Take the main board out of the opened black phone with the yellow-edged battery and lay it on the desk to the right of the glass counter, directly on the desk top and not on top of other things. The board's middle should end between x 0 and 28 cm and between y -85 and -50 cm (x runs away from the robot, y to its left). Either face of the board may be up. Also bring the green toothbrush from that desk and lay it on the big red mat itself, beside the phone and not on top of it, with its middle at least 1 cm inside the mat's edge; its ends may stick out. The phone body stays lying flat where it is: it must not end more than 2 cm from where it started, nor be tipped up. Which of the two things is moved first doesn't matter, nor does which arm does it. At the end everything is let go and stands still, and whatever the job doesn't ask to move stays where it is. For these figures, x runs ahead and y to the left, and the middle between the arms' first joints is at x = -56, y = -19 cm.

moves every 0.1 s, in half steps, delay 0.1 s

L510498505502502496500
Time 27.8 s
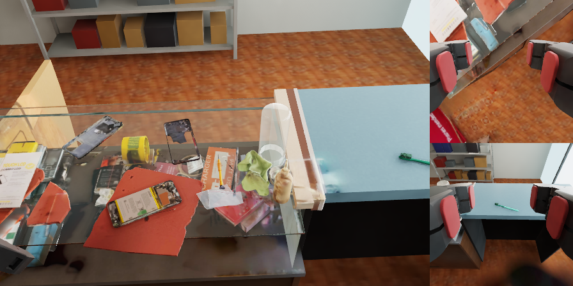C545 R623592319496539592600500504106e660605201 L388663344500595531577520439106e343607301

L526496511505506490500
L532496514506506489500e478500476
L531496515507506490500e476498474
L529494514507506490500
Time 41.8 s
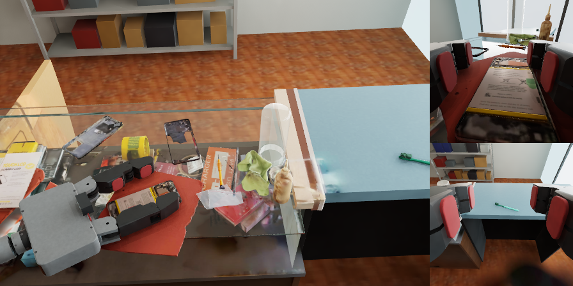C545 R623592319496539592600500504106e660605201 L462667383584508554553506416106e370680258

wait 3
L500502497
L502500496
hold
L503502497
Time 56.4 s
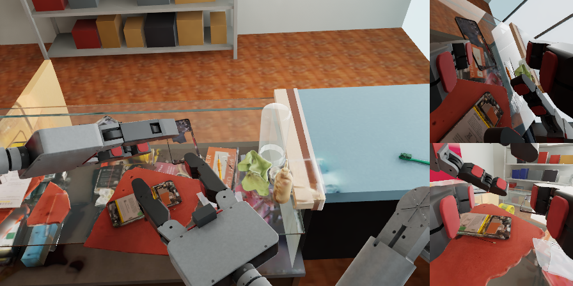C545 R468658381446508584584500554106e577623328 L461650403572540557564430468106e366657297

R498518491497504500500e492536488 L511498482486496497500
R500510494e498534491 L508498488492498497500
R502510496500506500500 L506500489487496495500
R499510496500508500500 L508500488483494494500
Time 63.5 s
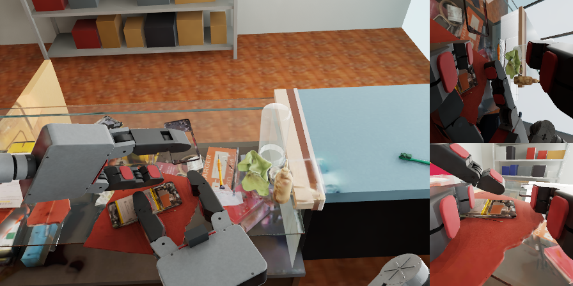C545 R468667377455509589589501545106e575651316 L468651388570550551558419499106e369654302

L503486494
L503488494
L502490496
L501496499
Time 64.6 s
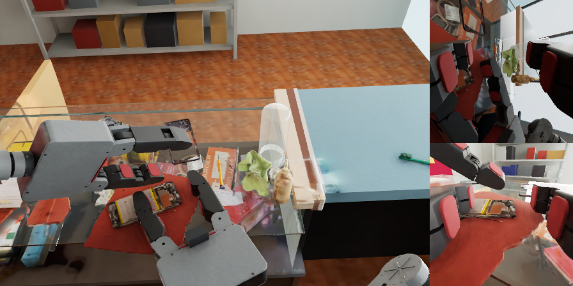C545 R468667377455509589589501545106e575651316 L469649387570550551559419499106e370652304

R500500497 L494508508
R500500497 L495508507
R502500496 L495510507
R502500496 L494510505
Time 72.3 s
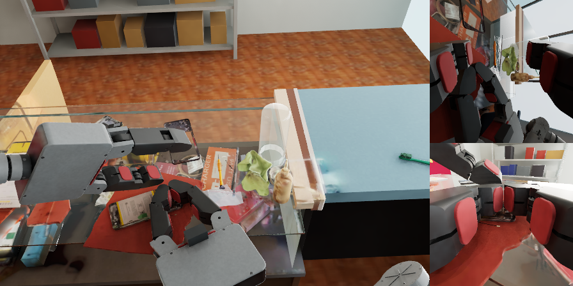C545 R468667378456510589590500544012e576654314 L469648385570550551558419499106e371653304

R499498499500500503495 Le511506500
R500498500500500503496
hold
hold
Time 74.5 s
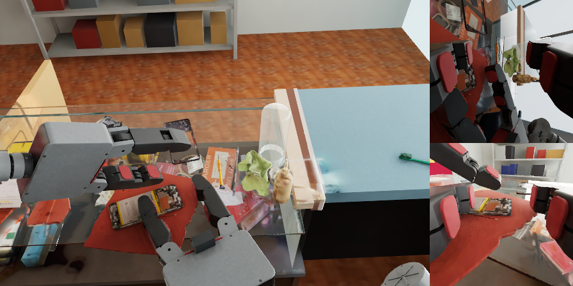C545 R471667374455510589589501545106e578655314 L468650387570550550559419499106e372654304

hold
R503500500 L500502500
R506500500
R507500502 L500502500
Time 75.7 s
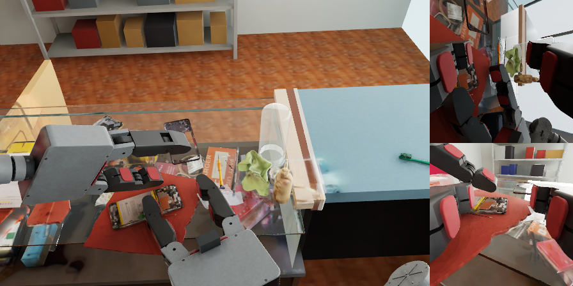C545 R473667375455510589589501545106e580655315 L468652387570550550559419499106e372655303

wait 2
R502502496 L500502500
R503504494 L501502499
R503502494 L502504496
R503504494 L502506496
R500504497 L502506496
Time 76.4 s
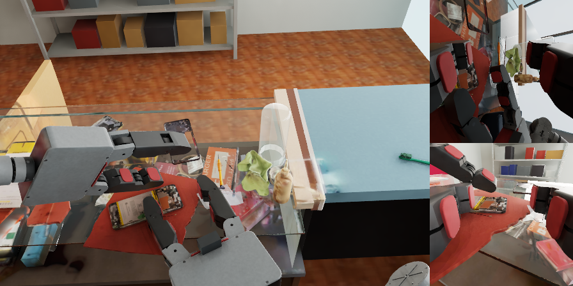C545 R474667374455509589589501545106e580656315 L468652386570550551558419499106e372655302

R500504500 L502506496
R500504500 L502506496
R499504501 L502506496
R498502504 L503504497
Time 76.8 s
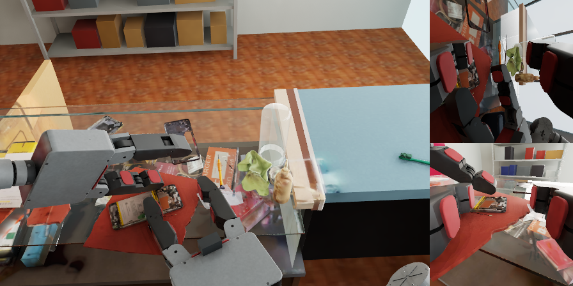C545 R474667374455509589589502545106e580656315 L469653386570550551558419499106e372657301

R497502506 L501504499
R497502506 L500504500
R497502506 L500504500
R497502506e502506496 L500504500
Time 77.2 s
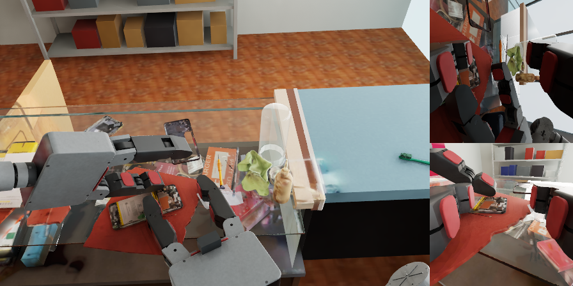C545 R473667374455509589589502545106e580656315 L469654385570550551558419499106e372657301

R498502504 L500506500
L501504499
L501502499
L502502496
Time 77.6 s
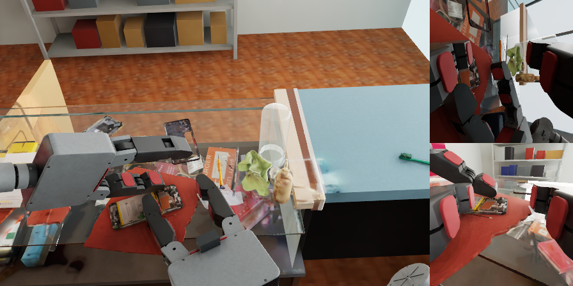C545 R473667375455509589589502545106e580656314 L469654386570550551558419499106e372658300

L503502494
L504502496
L504502496
L503498497
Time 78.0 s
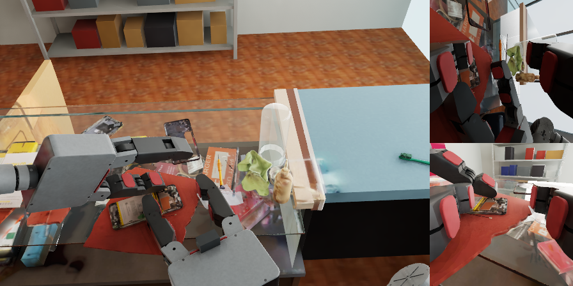C545 R473667375455509589589501545106e580656314 L469654385570549551558419498106e372658300

L501496499e511502503
L499494501e510500505
L497494503
L497496503
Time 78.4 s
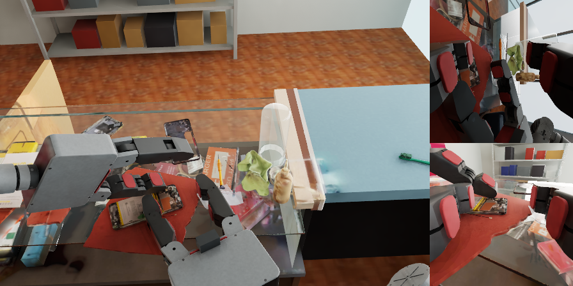C545 R473667375455509589589501545106e580656314 L470654385570550551559419499106e373658301

L497498506
L497500506
L497500506
L497498506
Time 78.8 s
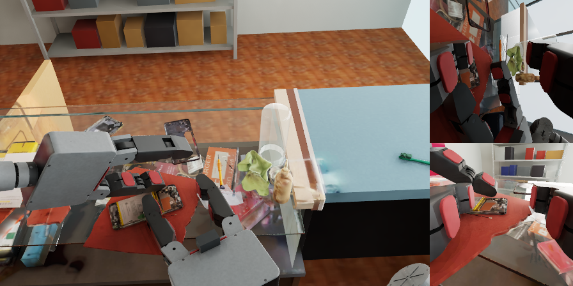C545 R473667375455509589589501545106e580656314 L469654386570550551559419499106e373657301

L497500503
L497500503
L498500504
hold
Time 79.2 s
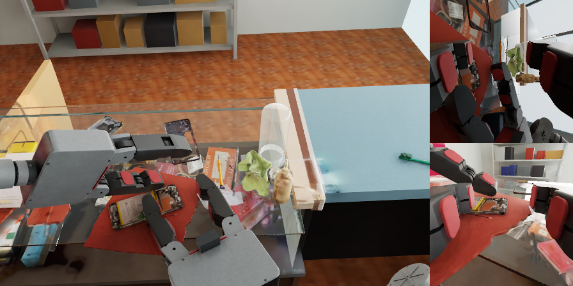C545 R473667375455509589589501545106e580656314 L469654386570550551559419499106e373657301

L499500501
L497500503
L498500504
L498500504
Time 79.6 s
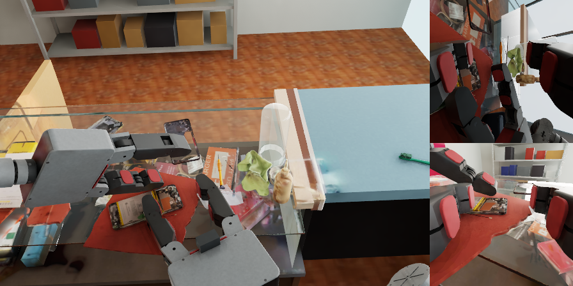C545 R473667375455509589589501545106e580656314 L468654387570550551559419499106e373657301

L498500504
L498500504
L497500503
hold
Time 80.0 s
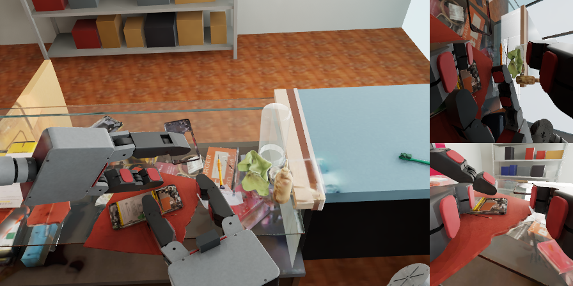C545 R473667375455509589589501545106e580656314 L468654388570550551559419499106e373657302

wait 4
R500500503 L504500499
R498500504 L507502496
R498500504 L507502493
R498500504 L506502495
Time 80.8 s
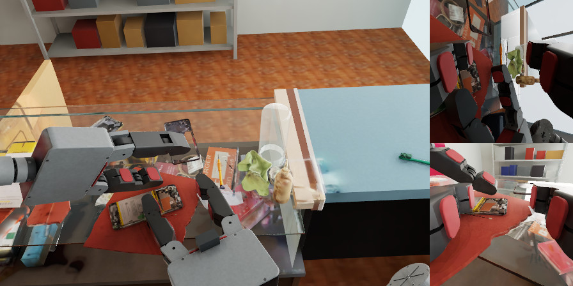C545 R473667376455509589589501545106e580656315 L468654388570550551559419499106e373657302

R498500504 L503506497
R498502504 L501508499
L501506499
L501504499
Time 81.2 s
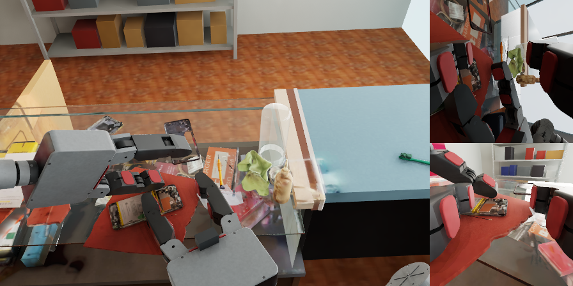C545 R472667376455509589589502545106e580656315 L469655387570550551558419499106e373658301

L500504500
L499504499
L500504497
L502504496
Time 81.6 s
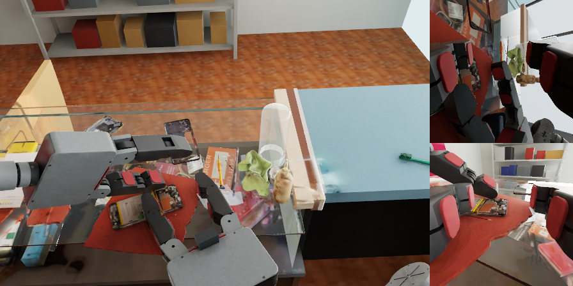C545 R472667376455509589589502545106e580656315 L469655387570550551558419499106e373658300

L502502496
L503502494
L503502494
L502500496
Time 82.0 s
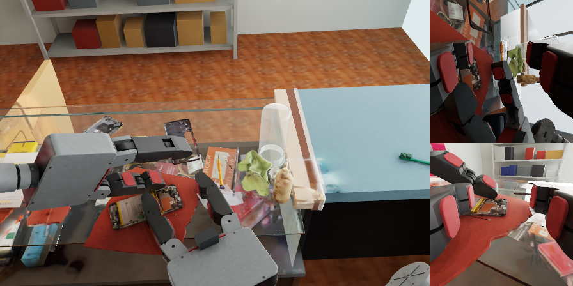C545 R472667376455509589589502545106e580656315 L469655387570549552559419498106e373659300

L502498496
L502498496
L503496497
L503496497
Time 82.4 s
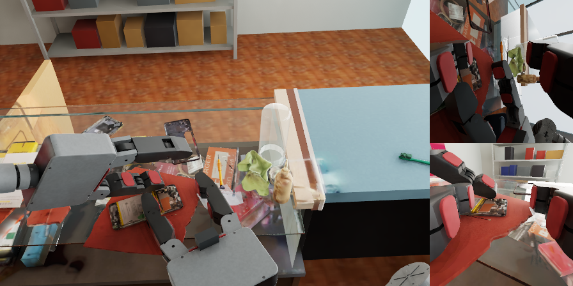C545 R472667376455509589589502545106e580656315 L469655386570550552559419498106e373659300

L502496496
L502494496
L503492497
L503492497
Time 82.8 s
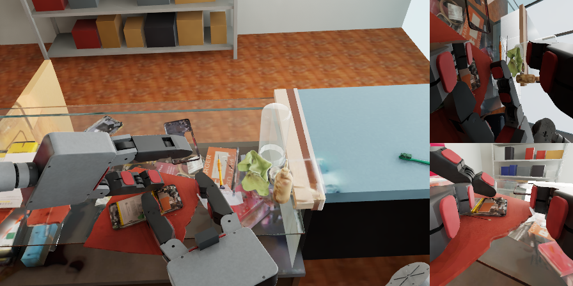C545 R472667376455509589589502545106e580656315 L469654386570550552559419498106e374658301

L502490496e511498506
L502490496e511498506
L504492496
L503492497
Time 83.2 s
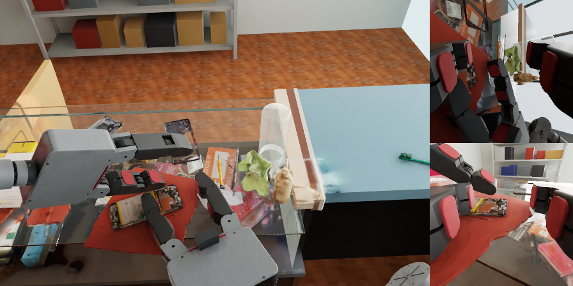C545 R472667376455509589589502545106e580656315 L470652385570550551558419499106e375657302

L500492497
L500494497
L501494499
L501494499
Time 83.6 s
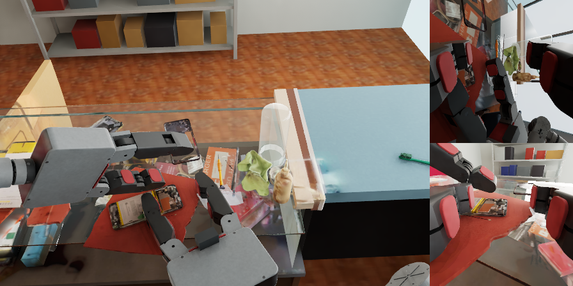C545 R472667376455509589589502545106e580656315 L470650385570550551558419499106e375656303

L501494499
L500496497
L500496497
L501496499
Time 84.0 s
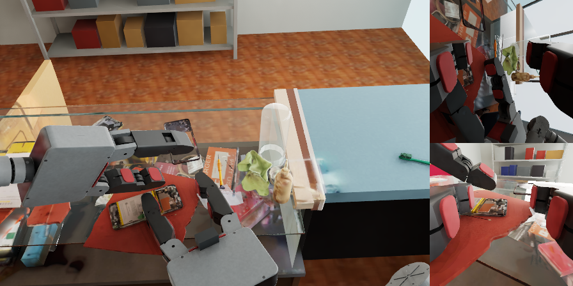C545 R472667376455509589589502545106e580656315 L470649384570550551558419499106e375655304

L501496499
L502496496
L500498497
L501496499
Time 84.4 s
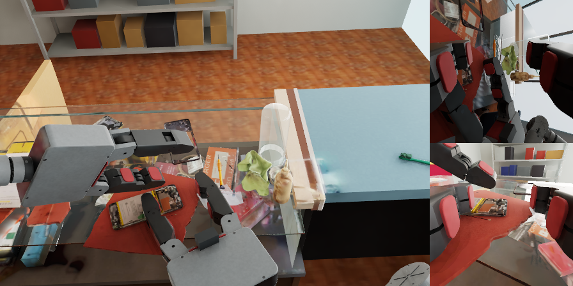C545 R472667376455509589589502545106e580656315 L470648384570550551558419499106e375655304

L501496499
L501496499
L500496497
L502496496
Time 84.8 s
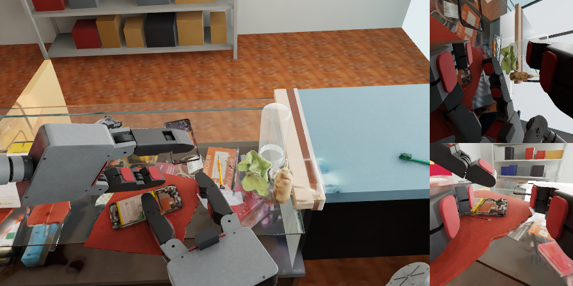C545 R472667376455509589589502545106e580656315 L470648384570550551558419499106e375654305

L503496497e510502502
hold
hold
hold
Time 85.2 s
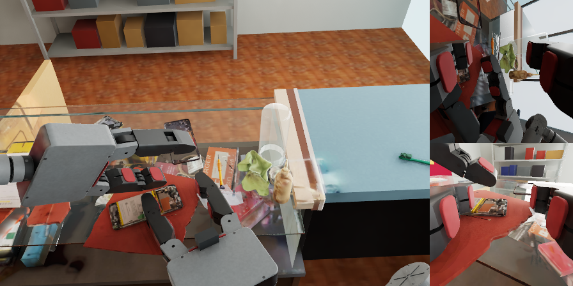C545 R472667376455509589589502545106e580656315 L471647383570550551559419499106e377654306

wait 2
L495506507
L491510511
L494510511
L495510510
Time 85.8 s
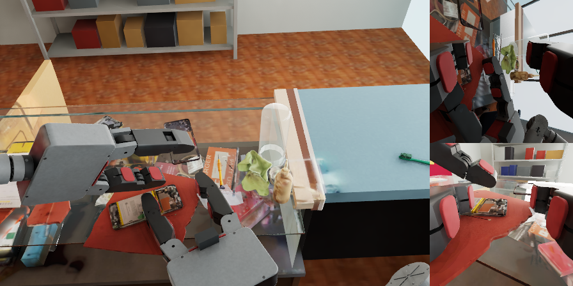C545 R472667376455509589589502545106e580656315 L470648384570550550559419499106e376654305

L497506506
L497506506
L497508506
L495508507
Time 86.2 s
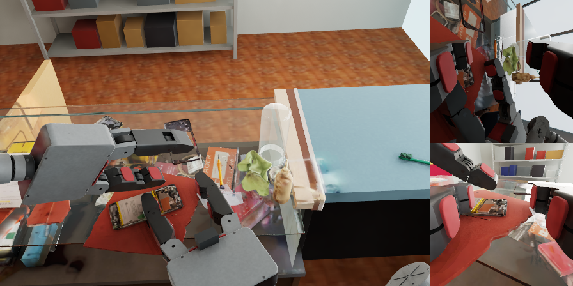C545 R472667376455509589589502545106e580656315 L470650385570550550559419499106e376655304

L497506506
L497506506
L497506503
L497506503
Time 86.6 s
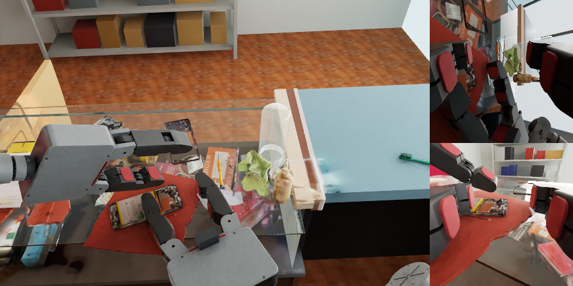C545 R472667376455509589589502545106e580656315 L469651386570550550559419499106e376656304

L498506504
L498504504
L499502501
L499504501
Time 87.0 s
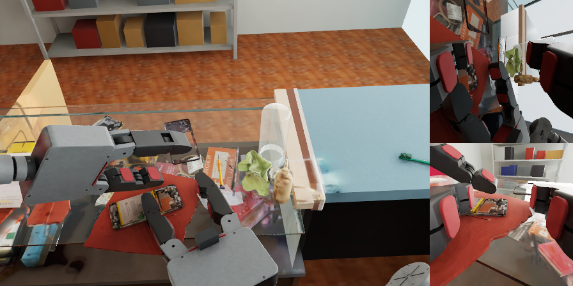C545 R472667376455509589589502545106e580656315 L469652387570550550559419499106e376657303

L499506501
L500504500
L500504500
L500504500
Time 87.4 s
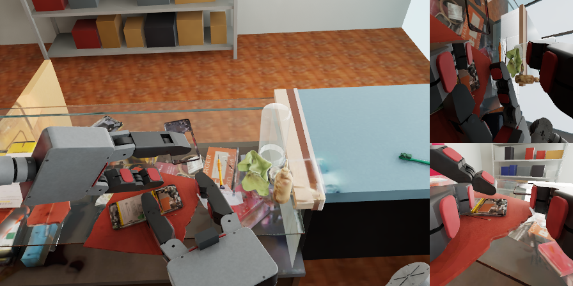C545 R472667376455509589589502545106e580656315 L468653387570550550559419499106e375657302

hold
L500502500
L501504499
L503504497
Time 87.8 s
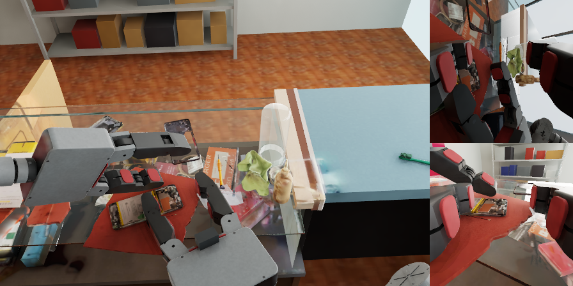C545 R472667376455509589589502545106e580656315 L468654387570550550558419499106e376658302

hold
L500502497
L500502497
hold
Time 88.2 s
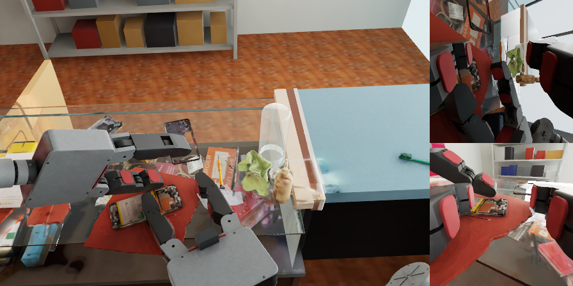C545 R472667376455509589589502545106e580656315 L468654387570550551558419499106e376658302

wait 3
L500502500
L500504500
L500506500
L500504500
L500504500
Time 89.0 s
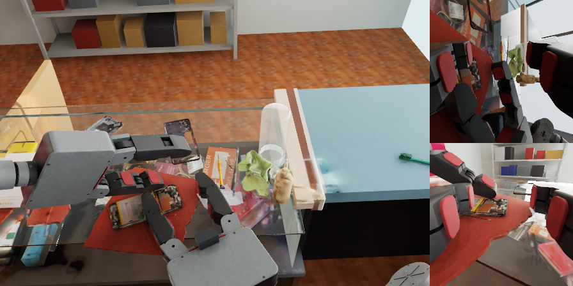C545 R472667376455509589589502545106e580656315 L468655387570550551558419499106e376659301

L500504500
L501504499
L500502497
L502502496
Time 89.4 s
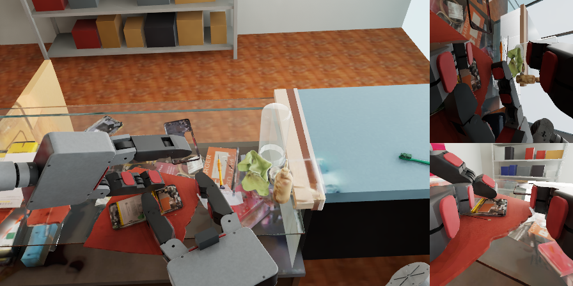C545 R472667377455509589589502545106e580656315 L469655387570549551558419499106e376659300

L503502494
L502502496
L502502496
hold
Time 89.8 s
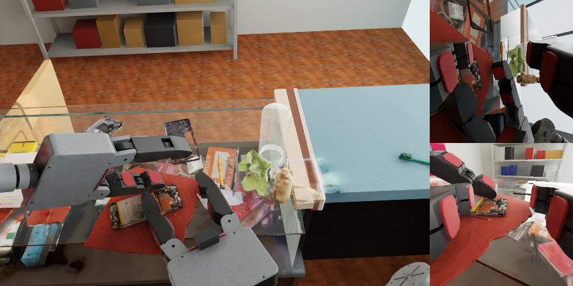C545 R472667377455509589589502545106e580656315 L469655387570549551558419498106e376660300

L502502496
L502502496
hold
L502500496
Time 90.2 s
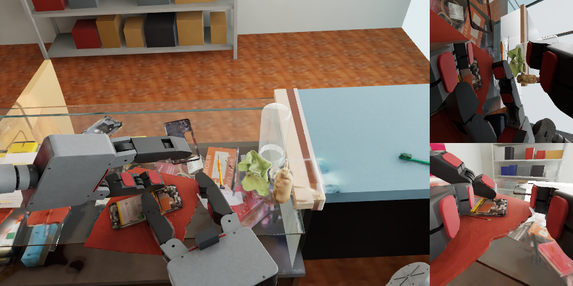C545 R472667377455509589589502545106e580656315 L468655386570549552559419498106e376660300

L503502494
L502502496
hold
hold
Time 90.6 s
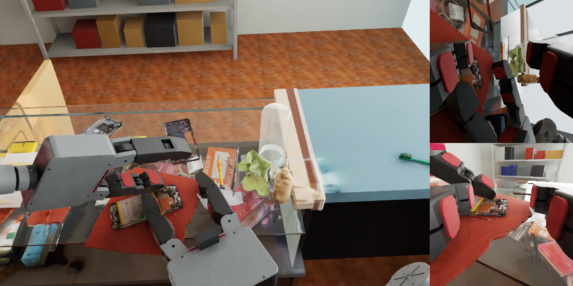C545 R472667377455509589589502545106e580656315 L468655386570549552559419498106e376660300

hold
L501500499
L503498497
L503496497
L503494497
L503494497
L503494497
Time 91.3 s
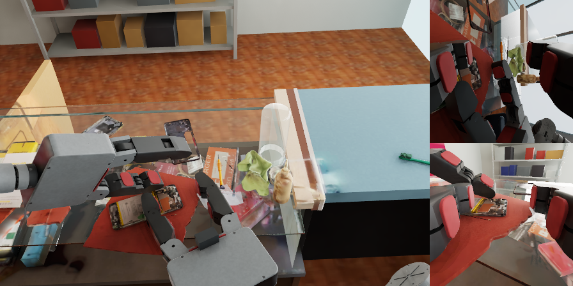C545 R472667377455509589589502545106e580656315 L468654386570550552559419498106e376659301

L503492497
L504490496
L501490499
L501490499
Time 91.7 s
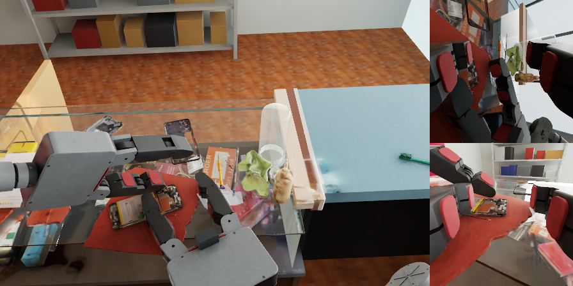C545 R472667377455509589589502545106e580656315 L469653385570550551558419500106e376658302

L501488499
L501488499
L503488497
L503488497
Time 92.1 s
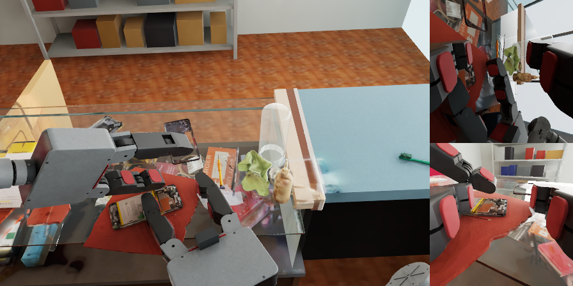C545 R472667377455509589589502545106e580656315 L470651385570550551558419500106e376657303

L504488496
L504488496
L503488494
L503488494
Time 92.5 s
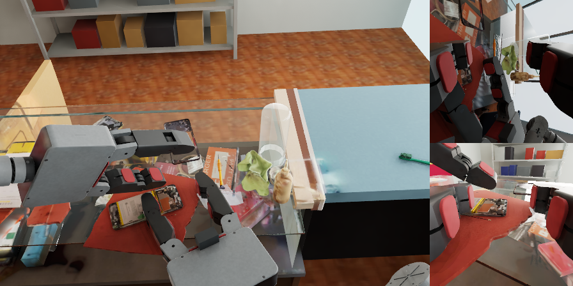C545 R472667377455509589589502545106e580656315 L471648384570550551558419500106e377655305

L501492499
hold
hold
hold
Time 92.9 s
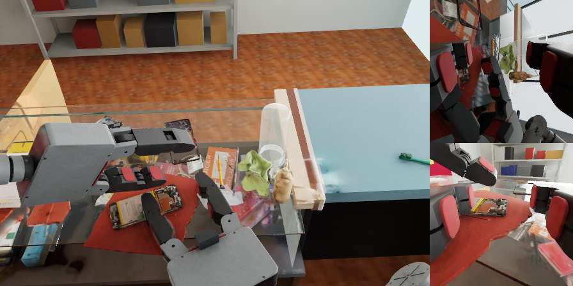C545 R472667377455509589589502545106e580656315 L471647383570550551558419499106e377654305

hold
L497508506497500497500
L491518511494500497500
L491518511
L492516512494500497500
L491518514492500497500
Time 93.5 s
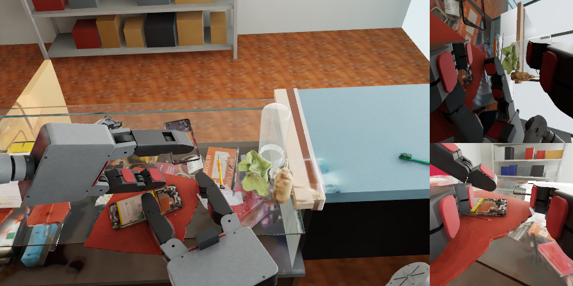C545 R472667377455509589589502545106e580656315 L470650385571550549557418502106e376655304

L492516512493500495500
L494512508494500497500
L495512507494500497500
L498510504
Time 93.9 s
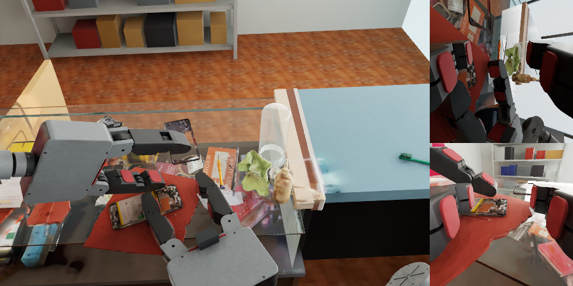C545 R472667377455509589589502545106e580656315 L469654387572551546555417506106e376656304

L499506501
L500504500
L500504500
L504502502
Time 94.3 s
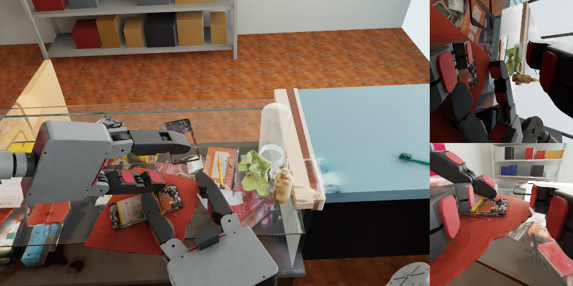C545 R472667377455509589589502545106e580656315 L468654388573551546554416507106e376656303

L507500502
L508502500
L508500500
L506500500
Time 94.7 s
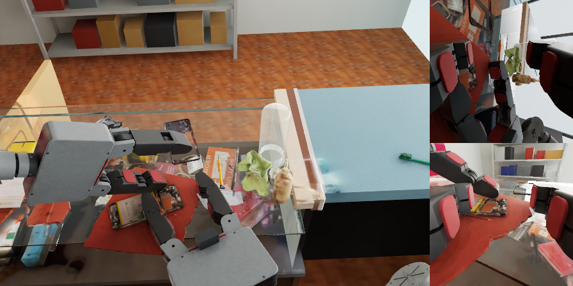C545 R472667377455509589589502545106e580656315 L469655388573550546554416506106e376657303

L506500500
L504498502
L503494500
L499494501
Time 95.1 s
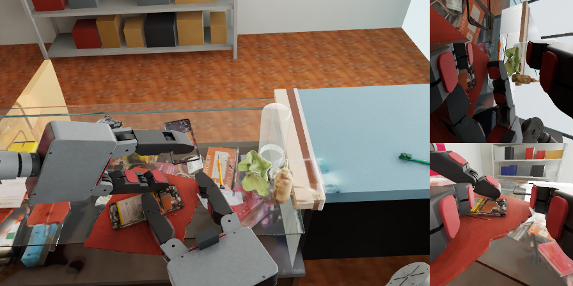C545 R472667377455509589589502545106e580656315 L470655388573551546554416507106e377656304

L494496503
L493496504
L494498503
L494498503
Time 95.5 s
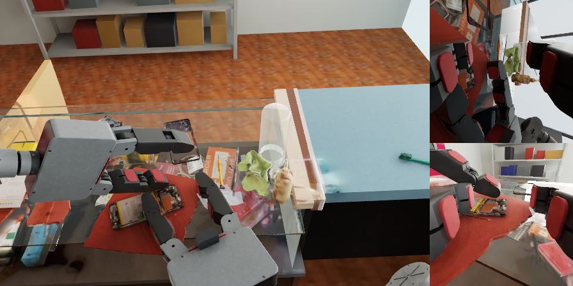C545 R472667377455509589589502545106e580656315 L470654388573551546554416507106e377656304

L496498504
L496500504
L496500501
L496498501
